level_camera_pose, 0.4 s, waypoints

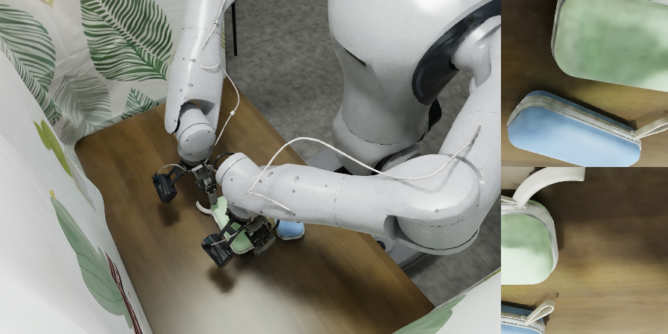R -131 796 493, 0 100 0, -48 0 88, 120. L -15 788 355, -1 100 4, -69 -4 73, 120. Camera 873, -1 82 57, 100 1 0
R467699373500600500452500588120 L496697339499600504431496573120

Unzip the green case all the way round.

R467699373500600500452500588121 L497697337493600505402492517121
